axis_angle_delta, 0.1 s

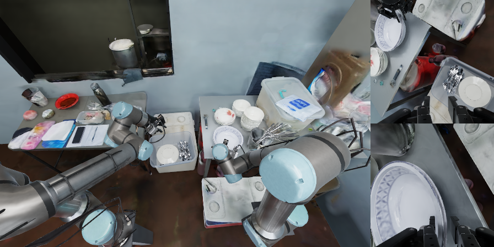R 401 -227 47, 48 -31 -82, -71 42 -57, 26. L 465 154 235, 28 -45 -85, -45 72 -53, 31. Camera -97 50 971, 62 -3 -78, -7 -100 -1

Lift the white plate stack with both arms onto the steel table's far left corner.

right position: -0.3 0.1 0.4; rotation: -0.01 1.00 -0.08 0.1; gripper: 2.7
left position: 0.0 0.0 0.0; gripper: 3.1
